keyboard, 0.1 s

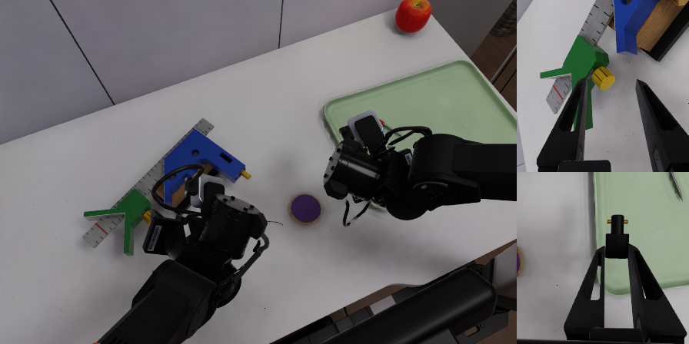R 196 586 279, 7 80 60, 92 -29 28, 17. L -147 574 181, -52 60 61, 78 62 5, 38. Camera 687, 0 91 41, 100 0 0

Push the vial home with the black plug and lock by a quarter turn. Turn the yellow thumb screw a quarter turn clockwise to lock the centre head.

R> a11 r1 s6 q2 l1 x16 L> a3 r2 w2 k1 e2 l2
